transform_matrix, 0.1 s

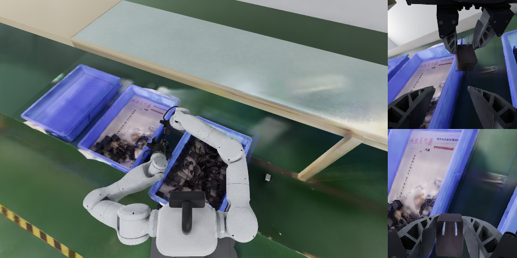R 572 142 201, 35 38 -86, -4 -91 -42, 32. L 493 181 196, 90 8 -42, -12 -90 -43, 47. Camera -118 -21 1251, 55 0 -84, 1 -100 1
right matrix: 0.937 -0.036 0.348 0.572 -0.176 -0.909 0.378 0.142 0.302 -0.416 -0.858 0.201; gripper: 0.032
left matrix: 0.412 -0.119 0.903 0.493 -0.438 -0.895 0.082 0.181 0.799 -0.429 -0.421 0.196; gripper: 0.047

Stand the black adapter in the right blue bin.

right matrix: 0.965 0.130 0.229 0.557 0.039 -0.930 0.366 0.096 0.261 -0.344 -0.902 0.202; gripper: 0.018
left matrix: 0.451 -0.024 0.892 0.506 -0.367 -0.916 0.161 0.248 0.814 -0.399 -0.422 0.197
